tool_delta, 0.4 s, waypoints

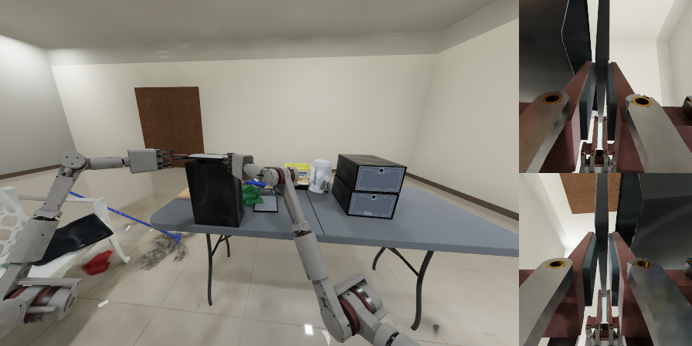R -141 147 685, -54 3 84, -3 100 -6, 8. L -325 143 706, 73 6 68, 3 -100 6, 8. Base. Camera 477, 0 28 96, 100 -1 0

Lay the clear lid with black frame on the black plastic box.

R498519502500499500492 L501482498500501500492 B500500500
